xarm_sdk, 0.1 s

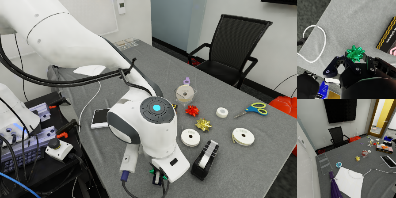R 392 -561 53, 1 -1 -100, 74 68 0, 62. Camera 258 -721 611, 40 61 -68, 81 -59 -5
arm.set_servo_cartesian([391.7, -560.9, 53.1, 179.8, 1.0, 132.6])
arm.set_gripper_position(600)

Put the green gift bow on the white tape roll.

arm.set_servo_cartesian([389.7, -544.6, 85.9, 179.7, -0.3, 132.4])
arm.set_gripper_position(598)
